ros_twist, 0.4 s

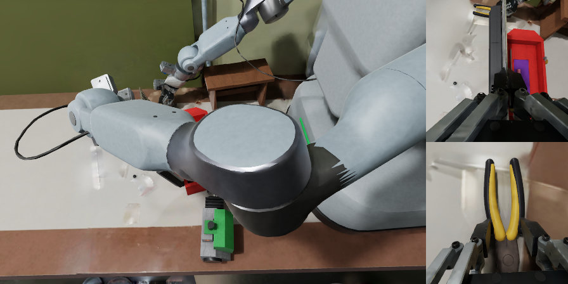R 579 -367 12, 56 8 -82, 15 -99 0, 39. L 552 -47 305, -7 -56 -82, -96 -19 22, 2. Camera 379 439 911, -3 -54 -84, -100 8 -1

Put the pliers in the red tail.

right_twist: {linear: {x: 0.000, y: 0.000, z: 0.000}, angular: {x: 0.00, y: 0.00, z: 0.00}}
right_gripper: {position: 0.000}
left_twist: {linear: {x: -0.008, y: -0.002, z: -0.040}, angular: {x: -0.03, y: 0.06, z: 0.00}}
left_gripper: {position: 0.000}
